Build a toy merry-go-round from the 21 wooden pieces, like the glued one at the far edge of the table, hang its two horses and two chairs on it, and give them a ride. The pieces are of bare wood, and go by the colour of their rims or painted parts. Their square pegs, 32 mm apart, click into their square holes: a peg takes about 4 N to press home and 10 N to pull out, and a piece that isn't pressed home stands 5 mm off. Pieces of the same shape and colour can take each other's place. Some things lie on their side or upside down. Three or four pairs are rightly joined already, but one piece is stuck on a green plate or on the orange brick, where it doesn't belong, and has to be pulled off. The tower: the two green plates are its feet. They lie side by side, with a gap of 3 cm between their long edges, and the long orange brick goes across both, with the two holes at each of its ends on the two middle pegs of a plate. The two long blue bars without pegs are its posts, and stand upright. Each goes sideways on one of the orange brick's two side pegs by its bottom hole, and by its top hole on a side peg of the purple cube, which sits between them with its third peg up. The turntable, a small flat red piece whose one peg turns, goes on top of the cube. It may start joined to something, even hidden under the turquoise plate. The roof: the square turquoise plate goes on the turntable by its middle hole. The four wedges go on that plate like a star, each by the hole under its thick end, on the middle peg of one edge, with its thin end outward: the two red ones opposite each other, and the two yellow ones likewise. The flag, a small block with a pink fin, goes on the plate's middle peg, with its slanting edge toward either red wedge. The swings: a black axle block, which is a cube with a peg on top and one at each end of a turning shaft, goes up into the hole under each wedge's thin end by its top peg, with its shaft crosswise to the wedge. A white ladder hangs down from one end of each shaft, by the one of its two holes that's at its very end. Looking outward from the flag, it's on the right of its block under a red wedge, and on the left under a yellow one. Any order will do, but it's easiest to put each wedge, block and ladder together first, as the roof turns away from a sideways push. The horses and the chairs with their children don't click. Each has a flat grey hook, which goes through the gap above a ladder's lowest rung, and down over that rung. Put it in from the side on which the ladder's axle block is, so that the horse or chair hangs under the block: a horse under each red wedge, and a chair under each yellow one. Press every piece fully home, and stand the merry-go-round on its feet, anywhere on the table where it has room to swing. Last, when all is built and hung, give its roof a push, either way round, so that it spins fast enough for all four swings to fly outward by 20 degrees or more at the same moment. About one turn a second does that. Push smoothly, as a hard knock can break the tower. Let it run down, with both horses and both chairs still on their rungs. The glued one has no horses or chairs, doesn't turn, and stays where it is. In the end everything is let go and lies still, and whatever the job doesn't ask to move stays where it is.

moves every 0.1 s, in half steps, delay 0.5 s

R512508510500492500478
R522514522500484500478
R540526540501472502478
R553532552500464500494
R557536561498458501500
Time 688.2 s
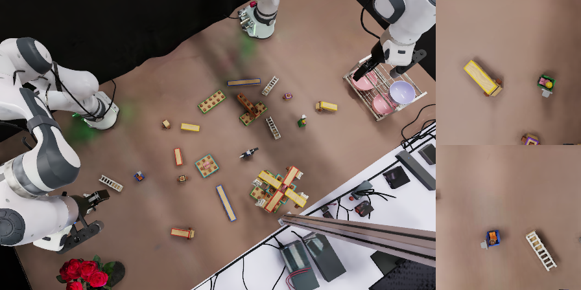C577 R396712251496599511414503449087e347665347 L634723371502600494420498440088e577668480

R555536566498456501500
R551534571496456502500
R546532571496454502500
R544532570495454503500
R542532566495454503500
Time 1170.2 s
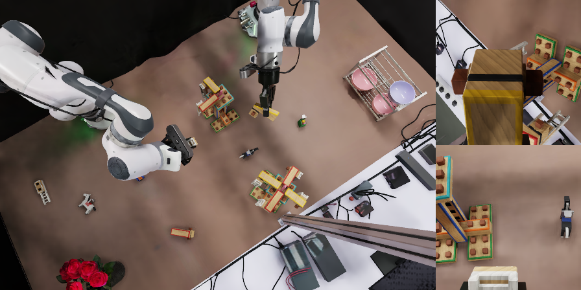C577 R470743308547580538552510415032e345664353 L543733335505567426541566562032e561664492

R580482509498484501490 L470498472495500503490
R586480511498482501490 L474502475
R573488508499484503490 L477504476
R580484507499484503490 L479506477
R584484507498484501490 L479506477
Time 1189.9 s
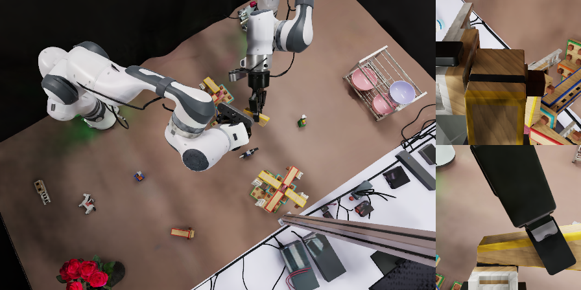C577 R519727328542572556582495443032e387681350 L533727327503561421542571556032e559665486

R500494491 L507506501
R500494491 L507506501
R500494491 L507506501
R501496493 L507508501
R501496493 L507508501
R501498493 L507508501
R503498492 L508510503
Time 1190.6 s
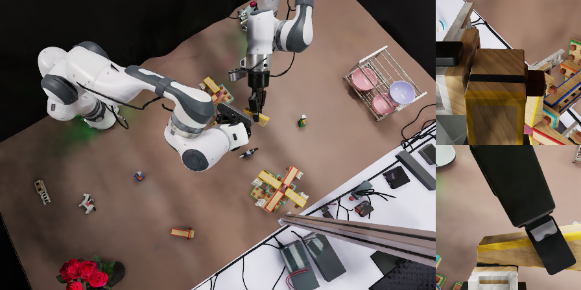C577 R518726327542572556582496443032e386680350 L533726327503560420542571556032e559665486

R503498492 L508510503
R504500494 L508510503
R504500494 L510510502
R504500494 L510510502
R503502496 L505506502
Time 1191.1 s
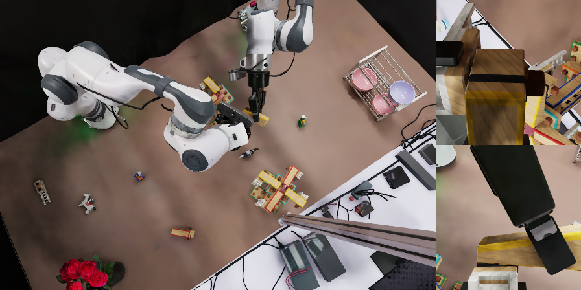C577 R518726327542572556582496443032e386680350 L532726327502560420542572555032e559665486

R503504501 L503504501501500497490
R503504501500500500517 L503504501
R503504501500500500517 L503504501
R503504501500500500517 L503504501
R503504501500500500512
R503512510 L502488495
R501518515 L502478490
R501520515 L502476490
R502518513 L500478491
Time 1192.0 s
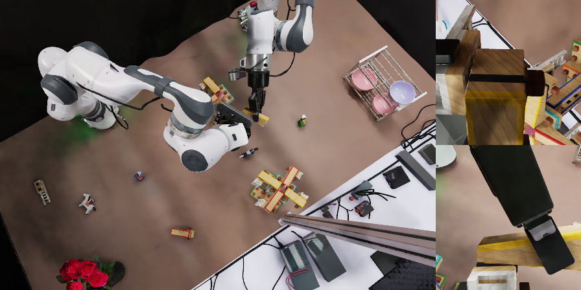C577 R518725327542571556582496443043e386680350 L532727327502560420542572555032e559665486

R503516510 L499486494
R503510505 L499494498
R504506500
R505502497
R504500496
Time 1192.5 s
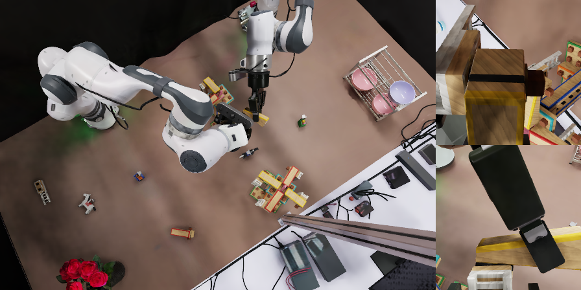C577 R518724326543571556582495443049e386680350 L533728327502560420542572556032e559665486

R497486486
R489474474
R480458465
R471446456
R459446458497502504500
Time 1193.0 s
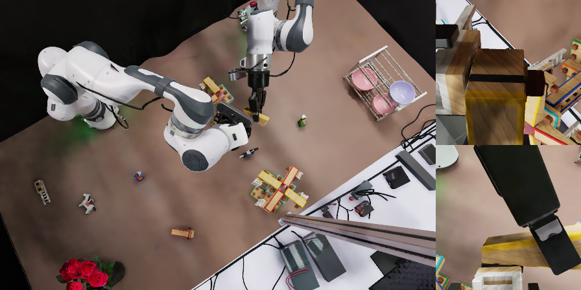C577 R518726328541571557582497443049e386680350 L532726327503560420542572555032e559665486

R452452462496504506500
R438468466494508510500
R422482470492510515500
R403500472489512519500 L497504504504494503490
R389512475490512521500 L496508506504486504490
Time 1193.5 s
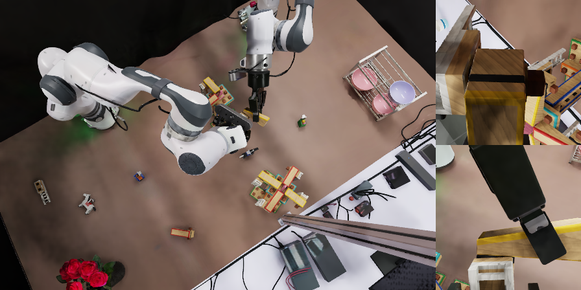C577 R517722324543571555582495443049e386680349 L533726327503560420542572555032e559665486

R383522480490514521500 L490512512507474510490
R382526483489516519500 L485512514509464513490
R383532485489516519500 L482512518511456513490
R383534489488516517500 L482510518511452513490
R382534492488516517500 L481512516511450513490
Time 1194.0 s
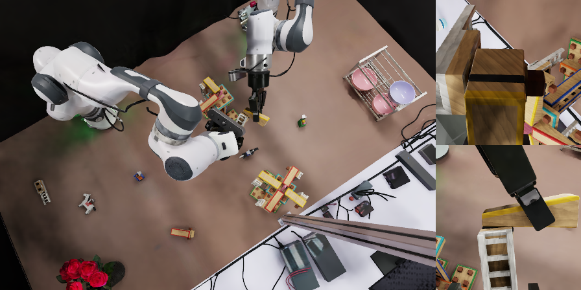C577 R509719316543575551579497438049e381677349 L533727327504561421542571556032e559665486

R382536492488516517500 L484514513511450513490
R383534494488516517500 L484518508511448513490
R384534491488516517500 L482524504512448514490
R386534490488514517500 L479528502513448516490
R386534490488514517500 L475530499513448518490
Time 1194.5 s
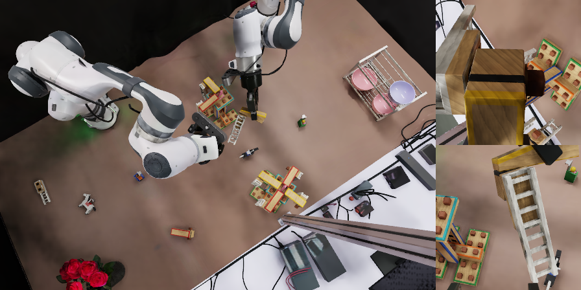C577 R493724311539582542572502431049e369670352 L531731332517569429521568571032e557665486

R388534491487514515500 L477528498513446518490
R390532490486514516500 L477528498513446518490
R393530491486514516500 L477526498513446516490
R395528492487514513500 L475528499513446516490
R408522495487512511500 L475528499513446516490
